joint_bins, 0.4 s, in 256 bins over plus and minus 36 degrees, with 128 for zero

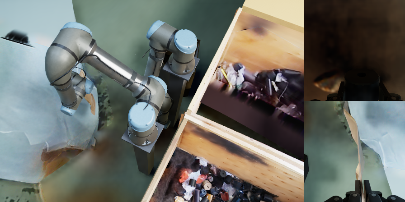R joints -263 -146 -116 2 63 -104, -573 -49 731, -22 40 -89, -94 -34 8, 7. L joints 173 -250 -21 -12 90 -72, -155 64 26, 4 20 -98, -41 -89 -20, 48. Camera 238 -588 2197, -20 38 -90, 89 46 0

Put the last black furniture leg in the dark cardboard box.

128 128 128 128 128 128 0 128 143 99 142 128 128 93
